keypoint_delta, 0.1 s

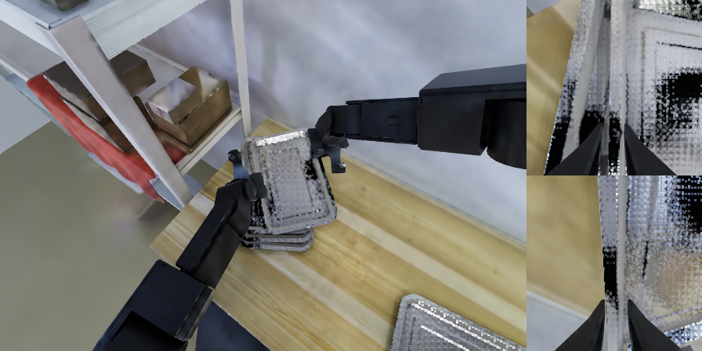R 154 575 401, -14 99 8, -98 -12 -18, 22. L -28 606 315, 24 79 57, 92 -37 13, 22. Base. Camera 646, -1 87 50, 100 1 0

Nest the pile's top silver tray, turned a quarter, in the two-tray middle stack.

R500501501494499499507501501 L501501500495501500508497502 B500500500
